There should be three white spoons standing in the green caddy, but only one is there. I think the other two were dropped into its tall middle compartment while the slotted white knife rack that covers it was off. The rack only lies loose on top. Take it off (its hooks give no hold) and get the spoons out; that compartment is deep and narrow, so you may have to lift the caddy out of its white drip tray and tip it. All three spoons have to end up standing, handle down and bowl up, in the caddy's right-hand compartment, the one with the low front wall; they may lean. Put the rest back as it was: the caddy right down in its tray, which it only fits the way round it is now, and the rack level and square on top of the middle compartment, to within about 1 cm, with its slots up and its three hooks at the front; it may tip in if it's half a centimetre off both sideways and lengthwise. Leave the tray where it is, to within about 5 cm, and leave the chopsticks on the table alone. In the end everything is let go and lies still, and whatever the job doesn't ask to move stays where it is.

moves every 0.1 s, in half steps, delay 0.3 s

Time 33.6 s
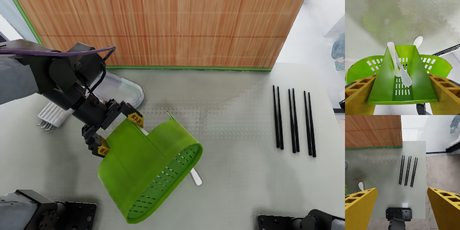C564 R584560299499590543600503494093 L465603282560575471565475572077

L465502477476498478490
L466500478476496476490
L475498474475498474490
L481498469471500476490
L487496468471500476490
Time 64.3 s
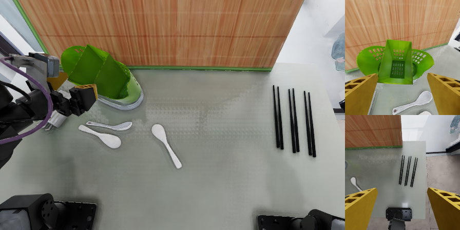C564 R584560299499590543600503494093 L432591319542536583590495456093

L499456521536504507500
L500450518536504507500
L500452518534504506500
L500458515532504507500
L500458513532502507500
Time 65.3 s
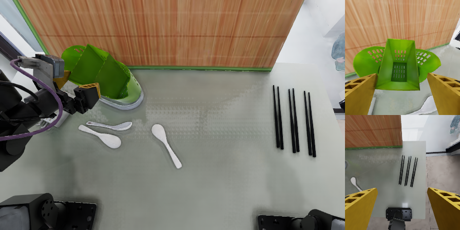C564 R584560299499590543600503494093 L432595323544532584589497455093

L498446510532502507500
L498446510531502505500
L498446510529502506500
L498446510529502506500
L498446510529502506500
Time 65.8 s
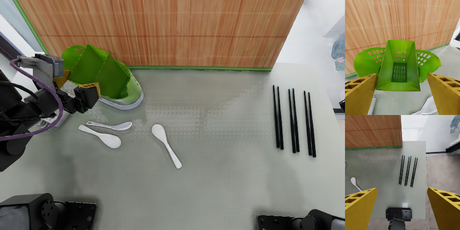C564 R584560299499590543600503494093 L432595323544531584589497455093

L498446510529502506500
L498446510529502506500
L498446510529502506500
L497448508529502506500
L499452507527502505500
L500460504521502503500
L500464504519500502500
L499466503517500503500
L499468503516500501500
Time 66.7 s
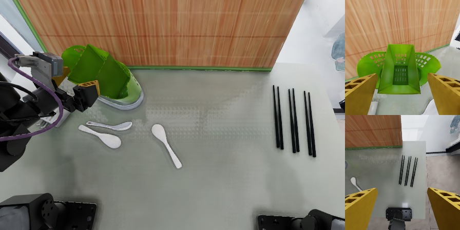C564 R584560299499590543600503494093 L432592324544528585589501454093

L497468504516500501500
L497468504516500501500
L499468503516500501500
L499470503516500501500
L499470503516500501500
L499470503516500501500
L497468504516500501500
L497470504514500502500
L499470503514500502500
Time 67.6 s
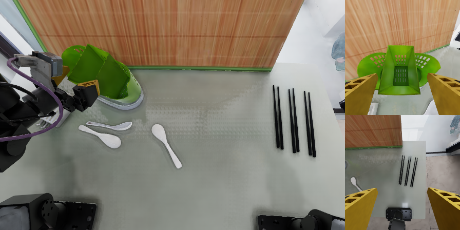C564 R584560299499590543600503494093 L432592324545527585588502453093

L497470504514500502500
L497470504514500502500
L497470504514500502500
L497470504513500500500
L497470504513500500500
L497472504513498500500
L497474504513498500500
L497474504512498501500
L497476504512498501500
L497478504511498499500
L497480504509498500500
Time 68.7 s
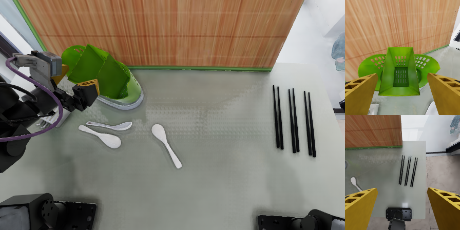C564 R584560299499590543600503494093 L432591324545525586588504453093

L497480504509498500500
L497480504509498500500
L497480504509498500500
L497488508513498499500
L498496514515500500500
L498508519517500499500
L498516523516500497500
L499510522516500497500
L499500521517500499500
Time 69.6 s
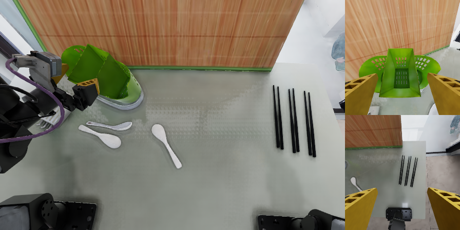C564 R584560299499590543600503494093 L432591325545523586588505453093

L500490518517500499500
L501490513514500498500
L502490508512500497500
L500488504510500498500
L500488504507500497472
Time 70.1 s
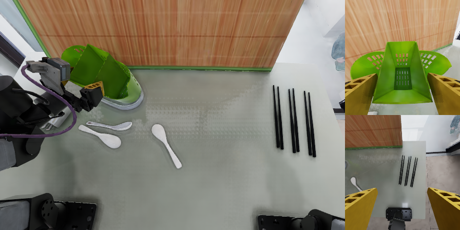C564 R584560299499590543600503494093 L432597328546521587588506452093

L500490504505500497472
L501492502505500497485
L499492503504498498489
L499494503504498498489
L499492503504498498489
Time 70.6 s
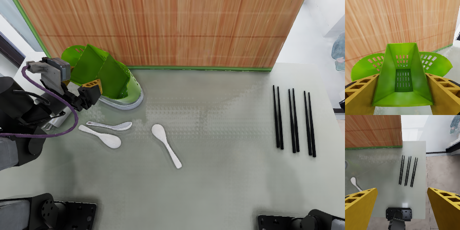C564 R584560299499590543600503494093 L432597328546518587588508452077

L499492503
L497492504
L497492504
L497494504
L497494504
L497492504
L497492504
L497494504
L497494504
L497494504
L495486504
L496478506505498496490
L497470508505496496490
L497462508505498496490
L498456510504496494490
L498448514506496493490
L500440518506496495490
L497430521511496495490
L498432519514496496490
L498434519516496497490
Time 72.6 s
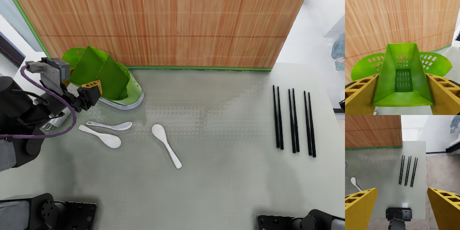C564 R584560299499590543600503494093 L432597327546521586588505452077

L498440519516496497490
L498438519517496499490
L499436521519496498490
L499436521519498498490
L499434521520498500490
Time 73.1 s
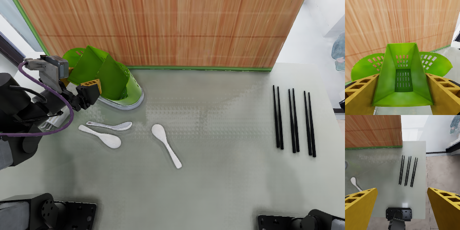C564 R584560299499590543600503494093 L432596327546523586588502452077

L499434521520498500490
L497434521520498500490
L499434521520498500490
L499434521522498499490
L498434519522498499490
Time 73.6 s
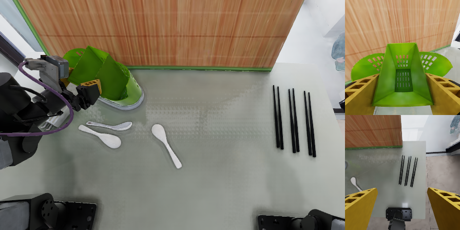C564 R584560299499590543600503494093 L432597327546524586588502453077

L498434519522498499490
L498434519522498499490
L498434519522498499490
L498434519522498499490
L498438519520498500490
L498452514515498500490
L499470507511498499490
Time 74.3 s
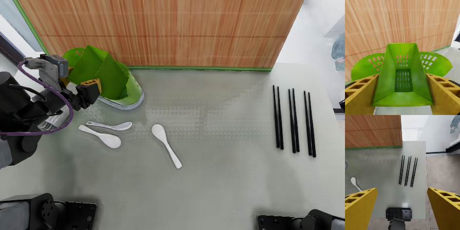C564 R584560299499590543600503494093 L432595328546523586588502453077

L500486504506498499490
L499488503506498499490
L499488503506498499490
L499490503503498501490
L499494503497498504490
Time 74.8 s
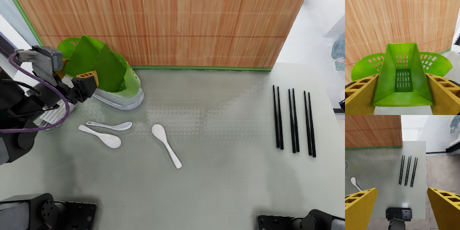C564 R584560299499590543600503494093 L432590329546518587588504453077

L501498502493500503490
L500504500486500504490
L500514500483500506490
L501522497479500507490
L502528499479500507490
L502528499480500509490
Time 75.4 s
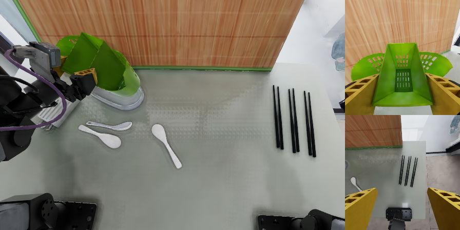C564 R584560299499590543600503494093 L432588330546519587588503453077

L503528501481500511490
L502528504484500512490
L503528505484500512490
L503532505484500512490
L503536507483500510490
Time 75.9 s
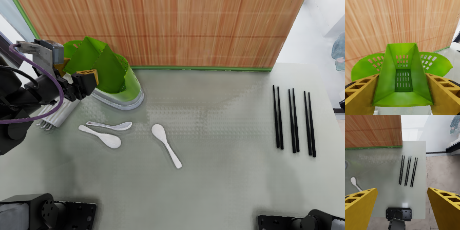C564 R584560299499590543600503494093 L433590330546529584588500452077

L502540510483500510490
L502542510483500510490
L502540510483500510490
L502536510485500509490
L502534510485500509490
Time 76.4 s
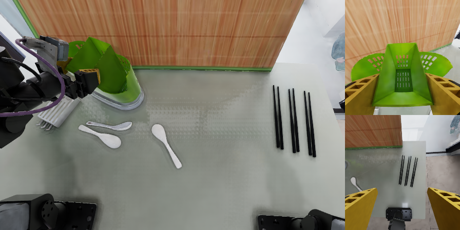C564 R584560299499590543600503494093 L434591331545535583588500452077

L502536510485500509490
L504536509485500509490
L504536509486500509490
L504534509486500509490
L503538507485500509490
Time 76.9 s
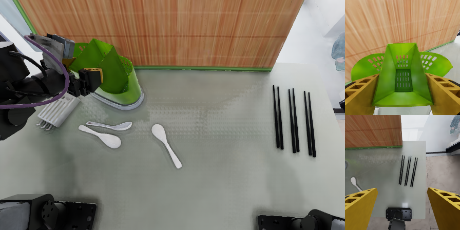C564 R584560299499590543600503494093 L434593333543540581588500453077

L503540505484500508490
L501540502486500507490
L499540498486500507490
L498540496486500507490
L498540496486500507490
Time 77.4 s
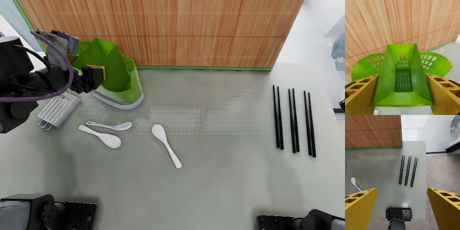C564 R584560299499590543600503494093 L435593335543542580588501453077

L498540496486500507490
L498540496485500505490
L498540496486500504490
L498540496486500504490
L498540496486500504490
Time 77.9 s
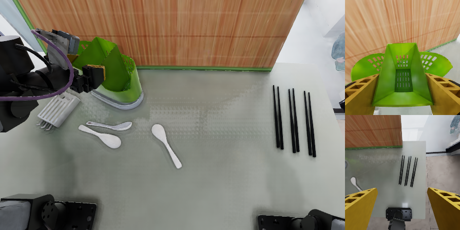C564 R584560299499590543600503494093 L436593336543542580588501452077

L498540496486500504490
L498540496486500504490
L498540496486500504490
L497538495486500504490
L498538492486500504490
L499536487486500504490
L499536487486500504490
L499536487486500504490
L499530487488500503490
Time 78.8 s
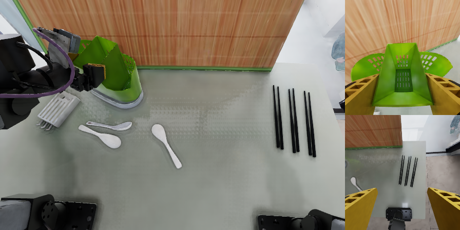C564 R584560299499590543600503494093 L436593337543543580588502452077

L498522486490500502490
L500514485493500503490
L499506483495500504490
L499498483499500503490
L499490483501500502490
L499482483504500503490
L499476483506500504490
L500476485508500503490
L501478488508500503490
L500478491510502502490
L503480492507502501490
L503478492509502500490
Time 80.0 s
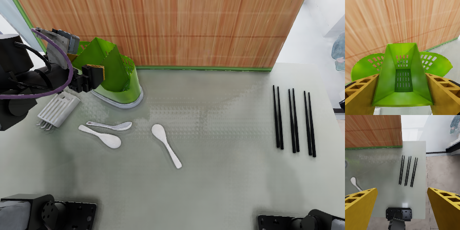C564 R584560299499590543600503494093 L435593335541544580588502453077

L501478493509502500490
L501476493509502500490
L501476493509502500490
L501476493509502500490
L502476495510502502490
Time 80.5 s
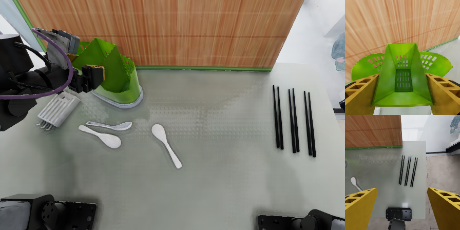C564 R584560299499590543600503494093 L435593335541545579588502453077

L502476495512502501490
L502478495509502500490
L502482495507502501490
L502484495507502501490
L502484495507502501490
L502484495507502501490
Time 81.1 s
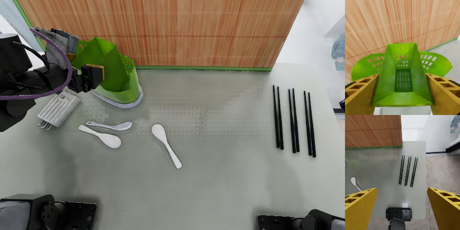C564 R584560299499590543600503494093 L435592335541544580588502453077

L502484495507502501490
L502484495507502501490
L503488496507502501490
L501496497
hold
L502504499
L502504499
L502504499
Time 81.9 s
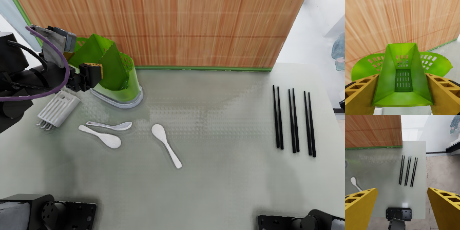C564 R584560299499590543600503494093 L435590335541542581588505453077

L502504499
L502504499
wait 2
L503496501
L501496502
L501496502
hold
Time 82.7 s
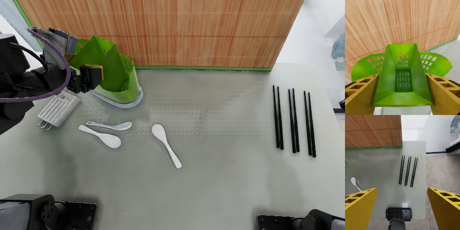C564 R584560299499590543600503494093 L435591334541542581588504453077

hold
L501504502499500498490
L502510504497500499490
L502516504495500498490
L503522505493500499490
L503530505490500498490
L502536508488500499490
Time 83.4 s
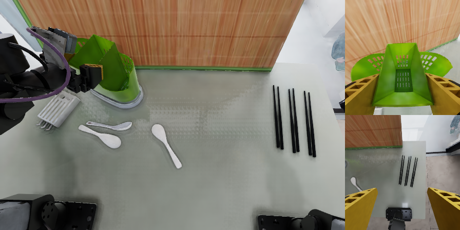C564 R584560299499590543600503494093 L435591334541542581588505453077

L501532506488500499490
L503530505488500499490
L503528505490500498490
L501526506490500498490
L501530506490500498490
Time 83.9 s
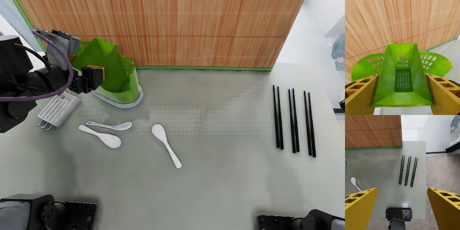C564 R584560299499590543600503494093 L435593335541544580588504452077

L502530508488500499490
L501526506491500500490
L503520505493500499490
L503514505495500498490
L503512505
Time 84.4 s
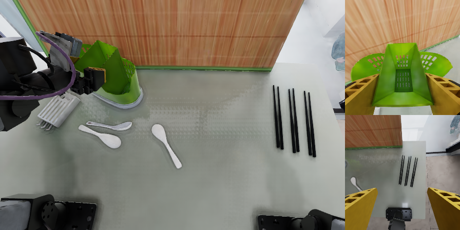C564 R584560299499590543600503494093 L435596335541546579588502452077

L503512505
L503514505
L502514504495500498490
L502514504495500498490
L502514504493500499490
L502514504493500499490
L502514504493500499490
L502514504493500499490
L502514504493500499490
L502510504
L502506504
L502506504
L501504502
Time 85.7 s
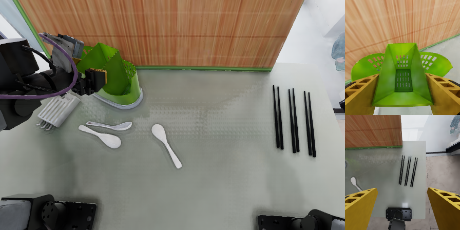C564 R584560299499590543600503494093 L435597335541547578588502452077

L501506502
L501504502
L501506502
L501504502
L501504502
L501504502
L501504502
L501504502
L502504499
L501504497
L501506497
L501506497
L501506497
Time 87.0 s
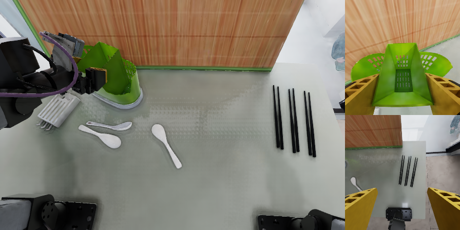C564 R584560299499590543600503494093 L435597336541547578588502452077

L501504497
L501504497
L500506496
L500506496
L500506496497500499517
L500506496497500499517
L500506496497500499513
L500506496
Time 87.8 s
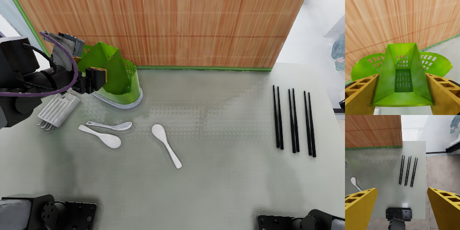C564 R584560299499590543600503494093 L435597336541547578588502452078

L500506496
L500506496
L500504496
L500502496
L498482490
L495464485
L488438475
L484416466
L483424455494494501500
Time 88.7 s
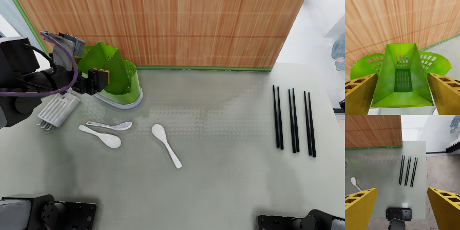C564 R584560299499590543600503494093 L435597336542548577588501452093

L482446447483488501500
L492486444468480502500
L494512445458472504500
L502530444452464505500
L505534440451460508500
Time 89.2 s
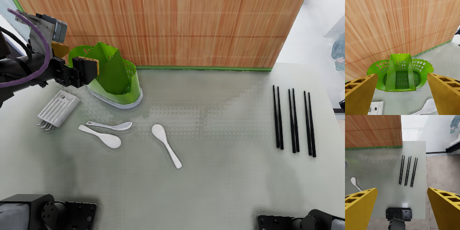C564 R584560299499590543600503494093 L435582331542547578588501452093

L506536438451456509500
L503534437454452510500
L506538438454450510500
L508544437453448513500
L513552439451448514500
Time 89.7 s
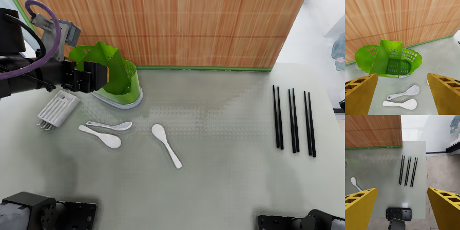C564 R584560299499590543600503494093 L442585322533566567593490464093

L515556438452448516500
L515558438453448518494
L518554439456448518494
L520554440457448520488
L521552442459448521491
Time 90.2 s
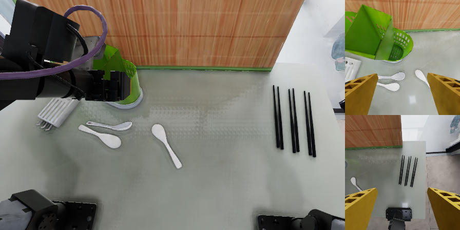C564 R584560299499590543600503494093 L453591312519584551598486486092

L499538456470458521495
L498538457470460521500
L503538454468460522500
L519544451462460522500
L526552446457460522500
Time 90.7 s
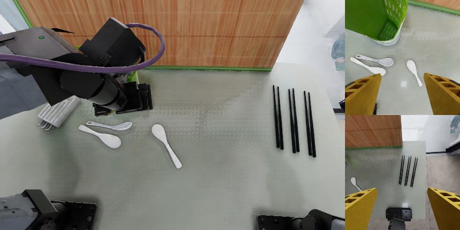C564 R584560299499590543600503494093 L465600303508595531599489510079

L518550445455458521500
L515546442455458521500
L507540444453460522500
L503538446450460521500
L492538455458468519500
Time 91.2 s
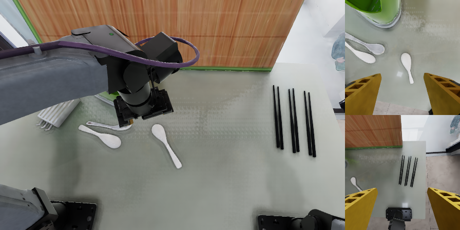C564 R584560299499590543600503494093 L476608299499599512595497531079

L482536462467476520500
L473530466475484518500
L473524475483490515500
L473520484489492514500
L474520488491494513500
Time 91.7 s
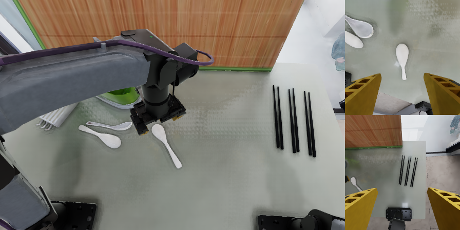C564 R584560299499590543600503494093 L483616296497600493588506547079

L475524489493496512500
L476526491493498512500
L475528494494498511500
L472528491493498512500
L471528489493498514500
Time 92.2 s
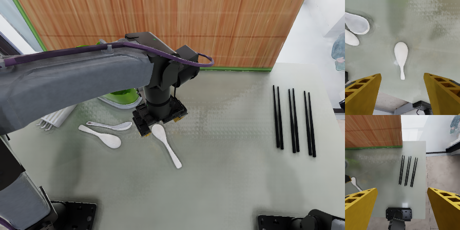C564 R584560299499590543600503494093 L485617295498600491587506549079

L466526485490498516500
L463526482490498516500
L460526481489498518500
L460524481489498518500
L459524479489498518500
